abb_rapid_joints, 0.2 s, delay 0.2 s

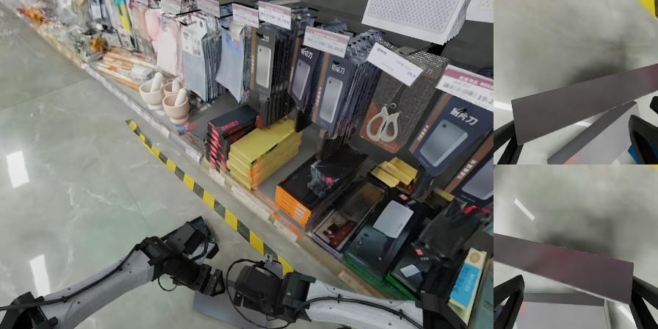R joints 63 69 47 -45 8 79, 145 -81 101, 30 28 -91, -24 -90 -35, 98. L joints -43 88 62 -49 19 -20, 192 51 103, -5 -41 -91, -42 -82 39, 98. Camera -77 -56 886, 68 -4 -73, -8 -100 -2
T_ROB_R: MoveAbsJ [63.0,69.5,46.8,-44.6,8.2,78.5], vmax, fine, tool0;
T_ROB_R: g_MoveTo 98.2;
T_ROB_L: MoveAbsJ [-43.2,87.7,62.1,-49.2,19.4,-20.3], vmax, fine, tool0;
T_ROB_L: g_MoveTo 98.2;

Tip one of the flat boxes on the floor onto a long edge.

T_ROB_R: MoveAbsJ [81.8,70.9,53.1,-45.5,29.8,94.2], vmax, fine, tool0;
T_ROB_L: MoveAbsJ [-50.7,67.8,48.3,-32.4,16.2,-23.8], vmax, fine, tool0;
